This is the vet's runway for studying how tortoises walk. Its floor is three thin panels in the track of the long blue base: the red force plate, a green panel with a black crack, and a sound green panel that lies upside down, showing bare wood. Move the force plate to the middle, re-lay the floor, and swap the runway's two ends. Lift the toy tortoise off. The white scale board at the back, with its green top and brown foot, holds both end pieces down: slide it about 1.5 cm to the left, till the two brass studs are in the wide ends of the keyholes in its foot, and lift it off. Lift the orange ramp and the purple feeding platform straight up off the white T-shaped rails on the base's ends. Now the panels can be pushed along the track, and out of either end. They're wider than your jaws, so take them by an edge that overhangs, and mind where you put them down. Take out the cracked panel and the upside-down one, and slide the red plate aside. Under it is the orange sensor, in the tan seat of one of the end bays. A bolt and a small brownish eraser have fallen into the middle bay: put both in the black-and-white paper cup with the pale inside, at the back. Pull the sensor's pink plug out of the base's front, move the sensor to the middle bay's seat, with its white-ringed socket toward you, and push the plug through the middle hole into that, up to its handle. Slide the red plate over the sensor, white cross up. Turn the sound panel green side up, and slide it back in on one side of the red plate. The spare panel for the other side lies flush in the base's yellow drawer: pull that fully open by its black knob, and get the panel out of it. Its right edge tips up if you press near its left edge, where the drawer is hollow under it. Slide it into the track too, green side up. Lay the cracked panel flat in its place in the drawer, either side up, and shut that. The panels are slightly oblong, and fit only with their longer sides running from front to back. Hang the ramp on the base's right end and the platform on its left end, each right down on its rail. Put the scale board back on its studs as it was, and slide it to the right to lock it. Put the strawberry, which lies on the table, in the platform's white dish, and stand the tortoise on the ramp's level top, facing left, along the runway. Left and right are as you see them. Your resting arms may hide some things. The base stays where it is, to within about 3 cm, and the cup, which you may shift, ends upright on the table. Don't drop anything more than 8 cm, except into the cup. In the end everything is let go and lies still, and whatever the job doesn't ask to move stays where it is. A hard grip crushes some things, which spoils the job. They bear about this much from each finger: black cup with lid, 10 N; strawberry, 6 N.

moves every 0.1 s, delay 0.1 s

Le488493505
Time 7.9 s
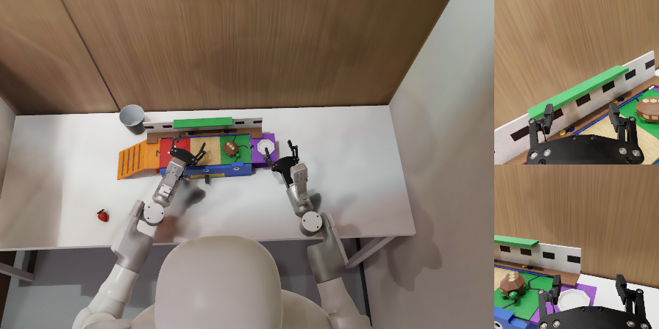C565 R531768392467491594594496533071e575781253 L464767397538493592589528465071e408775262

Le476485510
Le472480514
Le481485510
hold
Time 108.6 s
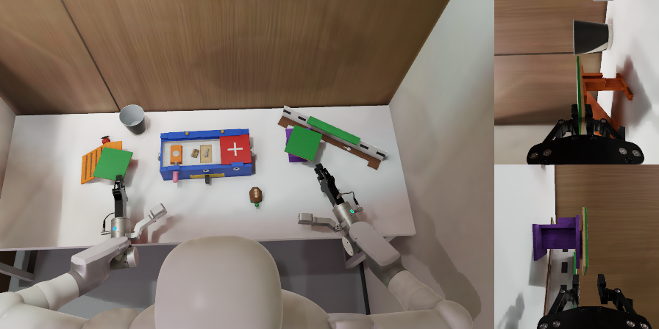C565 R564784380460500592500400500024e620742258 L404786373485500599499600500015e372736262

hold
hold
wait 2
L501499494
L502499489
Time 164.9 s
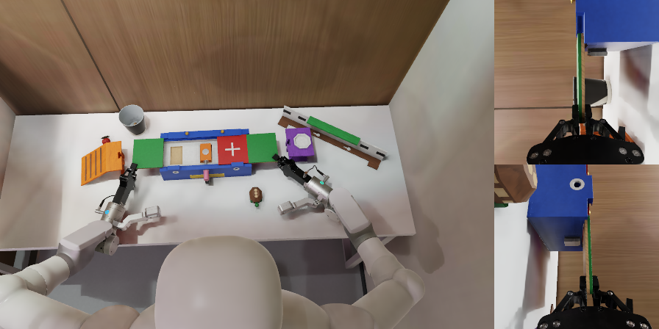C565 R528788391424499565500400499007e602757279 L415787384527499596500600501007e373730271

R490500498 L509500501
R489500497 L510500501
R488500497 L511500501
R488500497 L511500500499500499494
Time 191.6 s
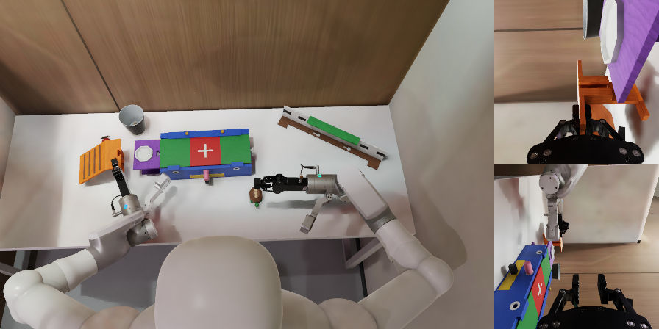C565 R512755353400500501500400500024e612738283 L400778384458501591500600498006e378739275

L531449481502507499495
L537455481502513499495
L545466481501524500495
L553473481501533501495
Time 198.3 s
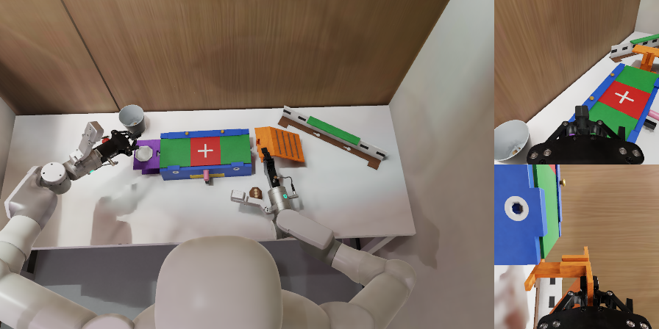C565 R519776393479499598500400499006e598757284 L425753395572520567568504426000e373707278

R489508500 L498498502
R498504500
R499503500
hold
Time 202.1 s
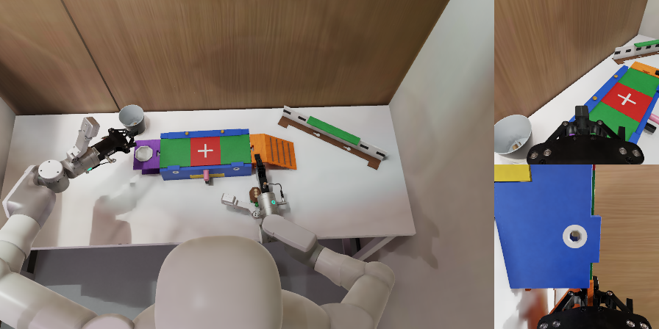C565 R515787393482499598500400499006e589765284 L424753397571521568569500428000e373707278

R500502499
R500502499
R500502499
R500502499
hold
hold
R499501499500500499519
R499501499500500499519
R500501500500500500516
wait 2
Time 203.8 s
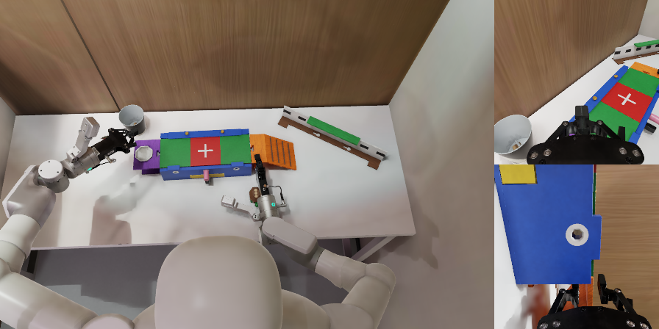C565 R515788390482500598500400500024e591764282 L424753397571521568569500428000e373707278

R532501477500499499506
R544501484500498499506
R557502495500498499500
R559501501
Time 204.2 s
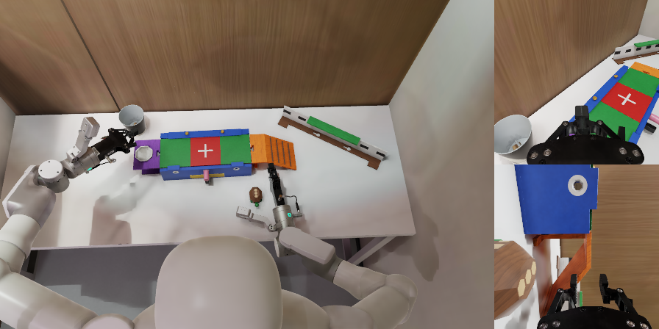C565 R528788382480500598500400500029e602760274 L424753397571521568569500428000e373707278

R562501511500499499500
R560501517500498499500
R561501522501499499500
R560500525501499499500
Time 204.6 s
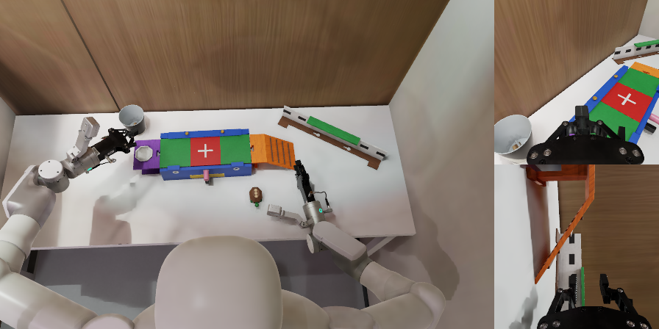C565 R551789386476500597501400500030e612751269 L424753397571521568569500428000e373707278

R556500531500499499500
R554499536500499499500
R549499538
R545499538501499499500
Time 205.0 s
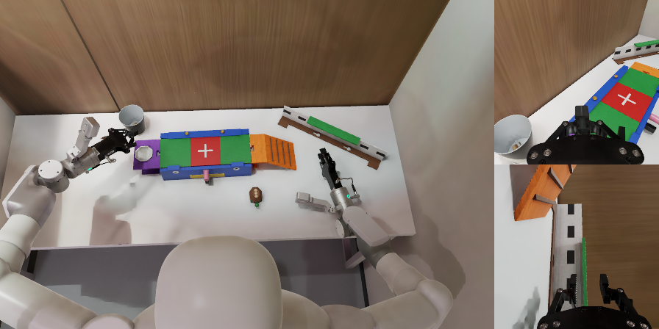C565 R572790399472500596501400501030e614747271 L424753397571521568569500428000e373707278

R531499528
R523498519
R508498509
R503498503
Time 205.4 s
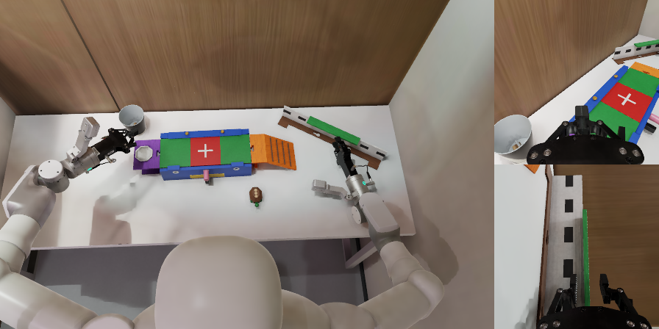C565 R584790408472500596501400500030e610748276 L424753397571521568569500428000e373707278

hold
hold
R498500504
R497500508
R495501515
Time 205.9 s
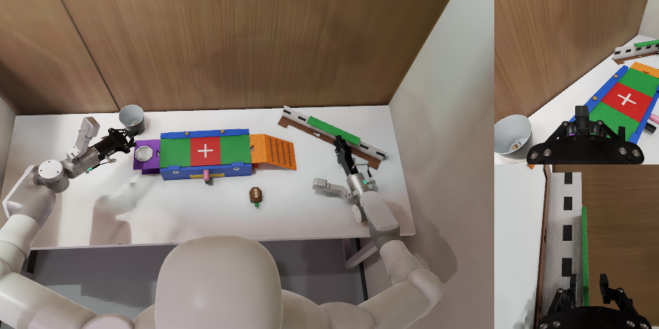C565 R584789410472500596500400500030e609749278 L424753397571521568569500428000e373707278

R494502520
R494501520
R495500518
R497500512
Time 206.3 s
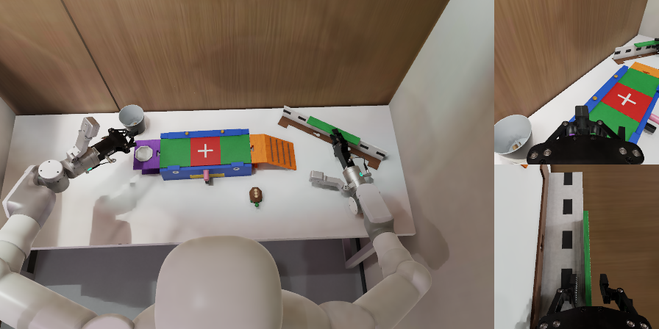C565 R582790417472499596501400500030e605751283 L424753397571521568569500428000e373707278

R497500508
R499501503500500499471
R499501501500500499471
R499501500500500500482
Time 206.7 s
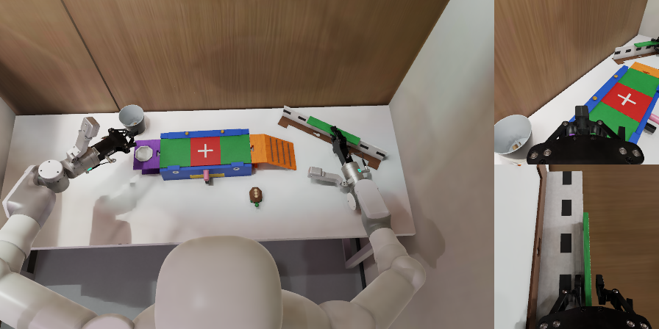C565 R581790419472499596500400499013e602751286 L424753397571521568569500428000e373707278

R499500500500500500495
R500500500500500500495
R500500500500500500495
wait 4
R500495500
R500490500
R491481502500499500495
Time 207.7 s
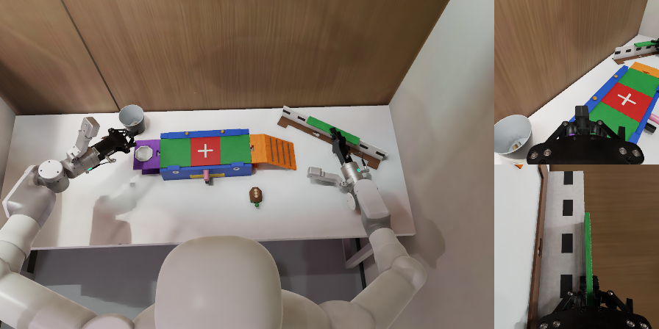C565 R580789419472500596500400500007e603751286 L424753397571521568569500428000e373707278

R483474505500497500495
R466471509501495500495
R457475511501494500495
R448477512501493500494
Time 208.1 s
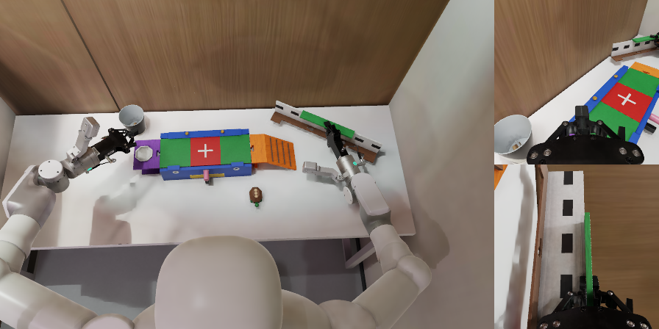C565 R572781422467500595500400500007e604748286 L424753397571521568569500428000e373707278

R447479512501492500494
R447479510501492500495
R447480509500493500495
R446482505500493500495
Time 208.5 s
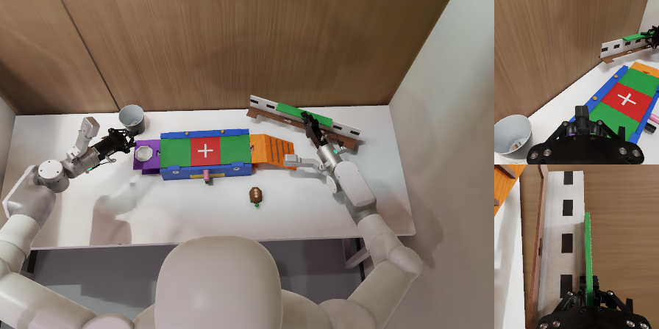C565 R551774426458500591500400500007e599748292 L424753397571521568569500428000e373707278

R444483501501492501495
R444487498501492500495
R443488497501492500495
R443487497500492500495
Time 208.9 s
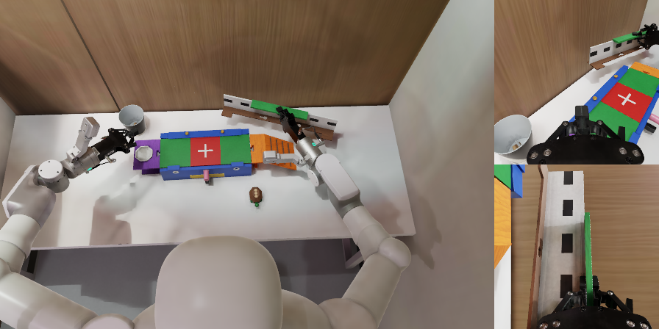C565 R529768426449500586500400500007e593748298 L424753397571521568569500428000e373707278

R444487497500492500494
R444486496501492500495
R444489495501492500495
R446492491500492500494
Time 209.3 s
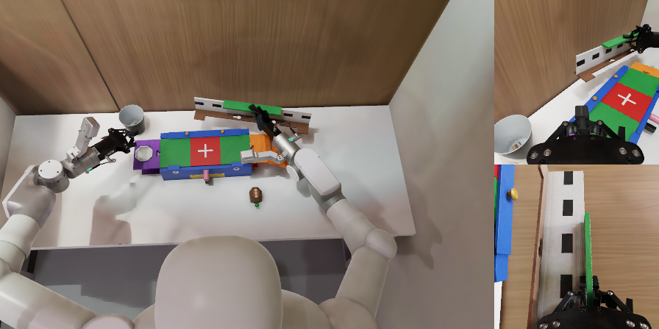C565 R507764425440500580500400500007e585748303 L424753397571521568569500428000e373707278

R446494488500492500495
R447497484500492500495
R446498482500492499495
R448499482501493499494
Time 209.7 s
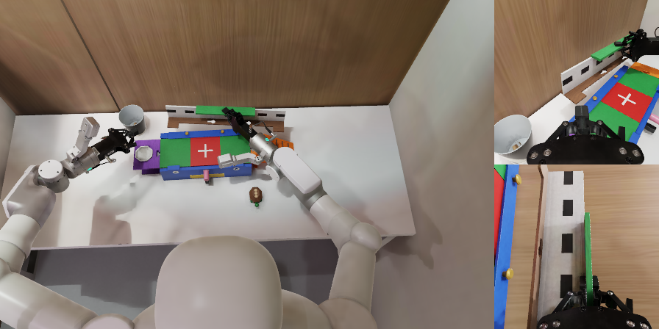C565 R485762419431500572500400501007e576748307 L424753397571521568569500428000e373707278

R449498482501493500495
R461503486500494500495
R472507490500496500494
R487508497
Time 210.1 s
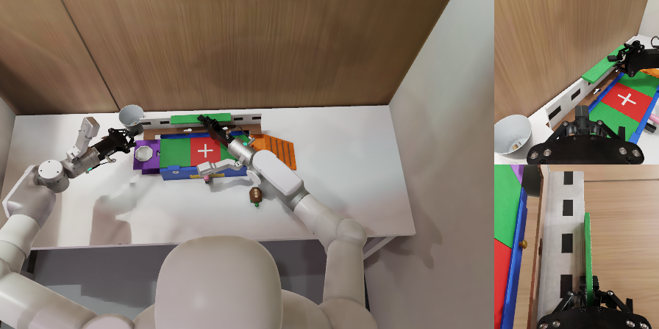C565 R468763413425500566500400500007e569749309 L424753397571521568569500428000e373707278

R495508498
R500505500
R499502500
hold
